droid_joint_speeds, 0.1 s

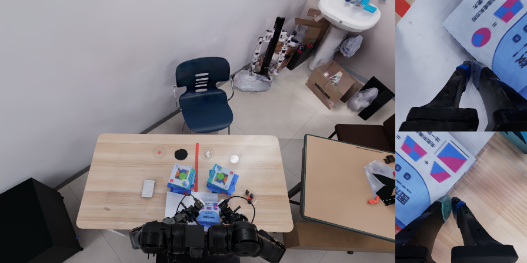R joints -12 44 -40 90 28 3 -19, 176 -123 25, 39 38 -84, 64 -77 -6, 0. L joints -7 -28 67 90 -20 13 35, 182 14 24, 37 -36 -86, -75 -66 -4, 0. Camera -87 3 1370, 50 1 -86, 1 -100 0

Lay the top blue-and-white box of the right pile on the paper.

[-0.07, -0.03, 0.16, 0.04, -0.07, 0.06, -0.02, 1.00, 0.02, -0.03, 0.00, 0.06, 0.02, 0.02, -0.02, 1.00]
